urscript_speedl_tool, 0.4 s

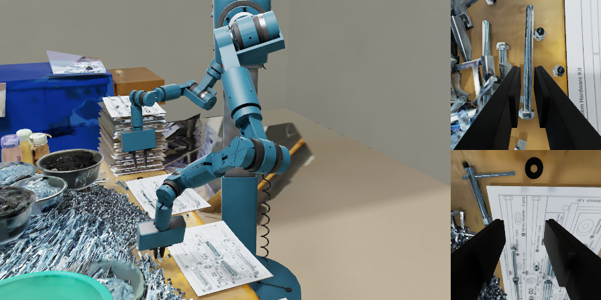R -370 771 1938, 1 100 -1, 89 -1 45, 36. L -215 841 1335, -17 89 42, 93 0 37, 12. Base. Camera 873, 0 34 94, 100 0 0

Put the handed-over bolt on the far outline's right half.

speedl(in_tool([0.000, 0.000, 0.000, 0.00, 0.00, 0.00]), a=5) # right
rq_move(133) # right
speedl(in_tool([0.021, -0.001, -0.051, 0.00, 0.00, 0.01]), a=5) # left
rq_move(255) # left
set_base([0.000, 0.000, 0.000])
